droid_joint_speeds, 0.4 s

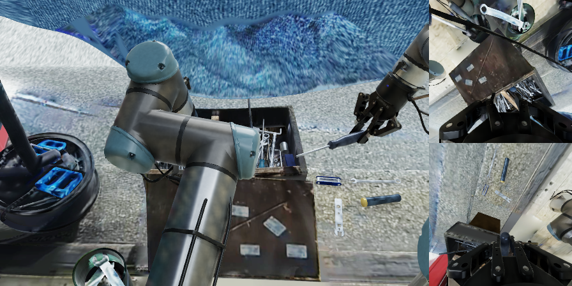R joints 61 -92 84 -66 -68 -126, 465 -299 378, -3 45 -89, -100 -7 0, 26. L joints 57 -97 84 -93 -96 20, 477 123 445, 18 -24 -95, 81 58 1, 52. Camera -93 263 1097, 65 -21 -73, -31 -95 0

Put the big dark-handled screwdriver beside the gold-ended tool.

[-0.60, 0.02, 0.07, 0.04, -0.12, -0.39, 1.00, 0.09, -0.07, 0.06, -0.03, -0.01, -0.05, 0.41]
